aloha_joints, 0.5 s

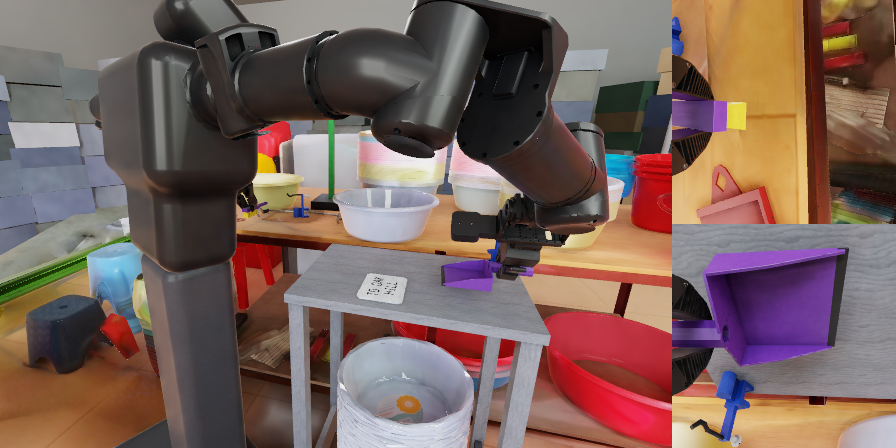R joints -108 -93 129 -82 18 -36 13, 441 -495 75, 62 35 -71, 62 34 71, 22. L joints -84 97 -103 -136 -53 -11 -63, 358 385 72, 46 21 -86, -42 91 0, 24. Camera -275 -706 360, 68 68 -28, 71 -71 0
[-1.471, 1.702, -1.792, -2.378, -0.932, -0.197, -1.096, 0.25, -1.881, -1.627, 2.245, -1.426, 0.311, -0.635, 0.231, 0.23]

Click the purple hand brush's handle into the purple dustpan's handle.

[-1.599, 1.648, -1.600, -2.525, -0.732, -0.542, -1.058, 0.00, -1.881, -1.627, 2.245, -1.426, 0.311, -0.636, 0.231, 0.00]
